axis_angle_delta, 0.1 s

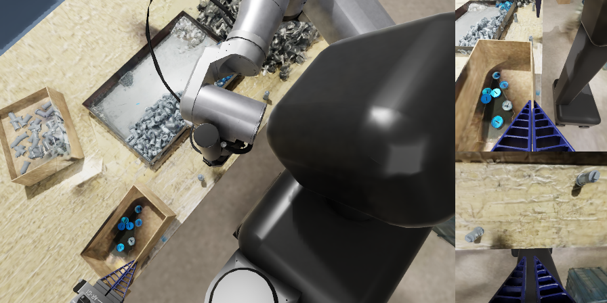R 214 7 69, 4 0 -100, 1 -100 0, 13. L 213 357 90, 7 -87 -49, -100 -8 0, 4. Camera 128 114 699, 14 -17 -98, -78 -63 0

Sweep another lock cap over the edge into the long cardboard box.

right position: 0.0 0.0 0.0; gripper: 1.3
left position: 1.5 0.6 -2.4; rotation: 0.46 -0.32 0.82 0.6; gripper: 0.0
